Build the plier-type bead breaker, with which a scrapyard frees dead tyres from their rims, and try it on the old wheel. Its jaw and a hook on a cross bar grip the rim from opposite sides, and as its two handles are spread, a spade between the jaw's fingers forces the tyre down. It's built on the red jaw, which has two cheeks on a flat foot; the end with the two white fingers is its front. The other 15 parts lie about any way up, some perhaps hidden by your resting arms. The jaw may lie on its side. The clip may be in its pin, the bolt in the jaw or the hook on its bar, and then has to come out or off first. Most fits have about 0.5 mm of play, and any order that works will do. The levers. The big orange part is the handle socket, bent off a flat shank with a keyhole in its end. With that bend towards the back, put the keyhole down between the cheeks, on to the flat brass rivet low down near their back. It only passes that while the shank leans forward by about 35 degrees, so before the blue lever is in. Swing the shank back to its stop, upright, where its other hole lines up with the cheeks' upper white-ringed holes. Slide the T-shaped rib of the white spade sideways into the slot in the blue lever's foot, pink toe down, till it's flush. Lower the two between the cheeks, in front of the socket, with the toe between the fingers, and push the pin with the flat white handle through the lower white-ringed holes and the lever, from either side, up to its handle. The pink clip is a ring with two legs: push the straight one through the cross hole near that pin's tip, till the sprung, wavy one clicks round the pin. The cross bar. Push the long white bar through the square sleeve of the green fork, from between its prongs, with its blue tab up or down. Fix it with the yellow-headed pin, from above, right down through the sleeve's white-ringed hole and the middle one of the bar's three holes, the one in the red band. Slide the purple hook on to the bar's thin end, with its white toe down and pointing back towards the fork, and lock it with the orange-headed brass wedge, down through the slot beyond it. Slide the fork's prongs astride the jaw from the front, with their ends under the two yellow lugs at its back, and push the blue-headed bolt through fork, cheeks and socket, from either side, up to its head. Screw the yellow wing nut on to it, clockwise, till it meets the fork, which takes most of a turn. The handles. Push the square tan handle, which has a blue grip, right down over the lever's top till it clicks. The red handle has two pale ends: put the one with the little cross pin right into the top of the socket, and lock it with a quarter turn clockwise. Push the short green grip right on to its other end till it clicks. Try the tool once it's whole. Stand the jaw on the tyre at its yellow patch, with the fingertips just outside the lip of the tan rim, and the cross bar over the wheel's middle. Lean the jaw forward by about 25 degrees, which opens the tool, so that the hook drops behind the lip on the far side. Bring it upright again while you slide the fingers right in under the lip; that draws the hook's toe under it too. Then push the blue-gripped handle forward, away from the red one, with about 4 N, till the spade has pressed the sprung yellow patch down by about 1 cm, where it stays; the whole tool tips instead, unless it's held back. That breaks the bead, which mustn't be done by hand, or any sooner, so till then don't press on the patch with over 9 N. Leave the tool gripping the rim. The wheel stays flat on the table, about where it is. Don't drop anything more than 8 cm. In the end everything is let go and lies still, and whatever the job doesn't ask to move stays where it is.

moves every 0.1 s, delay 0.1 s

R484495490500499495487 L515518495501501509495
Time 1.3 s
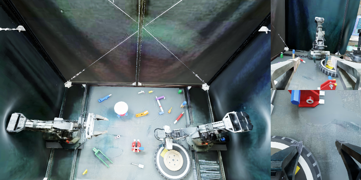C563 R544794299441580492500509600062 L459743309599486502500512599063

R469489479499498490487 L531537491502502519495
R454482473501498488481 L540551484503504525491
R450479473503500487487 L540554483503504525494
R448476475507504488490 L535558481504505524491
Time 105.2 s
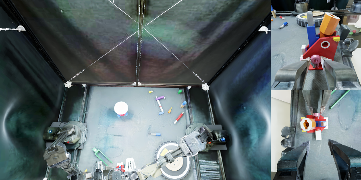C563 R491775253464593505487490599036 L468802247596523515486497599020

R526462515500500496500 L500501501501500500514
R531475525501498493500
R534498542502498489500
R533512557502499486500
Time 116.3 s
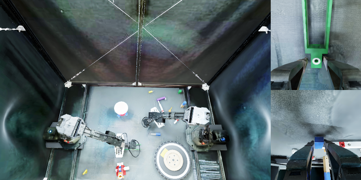C563 R560805346548586518466500594018 L471804287515599500497500600031

L503502480492504473500
L502506471489507480500
L501509465488506481500
L500511463487506480500
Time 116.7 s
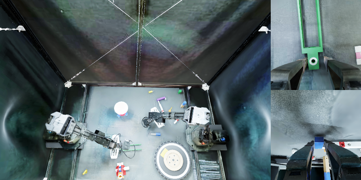C563 R560805346548586518466500594018 L473805282538592491502509600032

L500500500500500500500
L500500500500500500500
L504497502499500497500
L503497502
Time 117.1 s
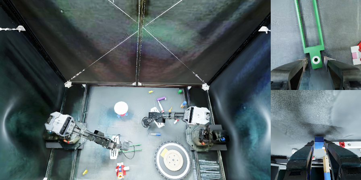C563 R560805346548586518466500594018 L473805282538592490502510599032

L501498503
L502497502
L501498503
L502486501497500497474
L501476500495499495474
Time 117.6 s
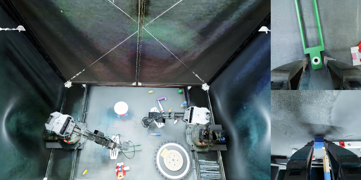C563 R560805346548586518466500594018 L472805282538592489502511599021

L501475497489495488500
L501480494485492481500
L502485496488489476513
L504488497493488475513
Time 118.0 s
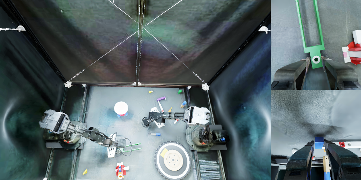C563 R560805346548586518466500594018 L472800282558580482496525597027

L502490498498492482510
L500491498506493483513
L499493501512490482512
L497493501517490483508
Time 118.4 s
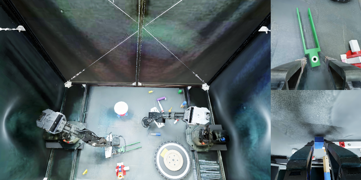C563 R560805346548586518466500594018 L472799281573567491493521598043

L494497503521491487500
L495499503516493493500
L496500503510495496500
L499500501504498498500
